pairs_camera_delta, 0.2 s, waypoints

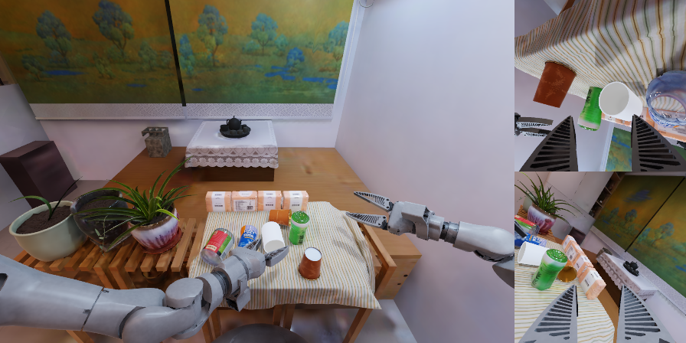R 345 117 739, -72 -19 66, 48 -83 28, 74. L 49 243 678, 56 -7 82, -83 -3 56, 94. Base. Camera 646, 1 -86 -51

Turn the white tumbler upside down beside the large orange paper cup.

R: position x=+0 y=+0 z=+0 rotation rx=-0.2 ry=-0.1 rz=+0.0 grip=+1 | L: position x=-2 y=-28 z=+14 rotation rx=-18.9 ry=-5.9 rz=-0.1 grip=+2 | base forward=+0 left=+0 turn_left=+0.0
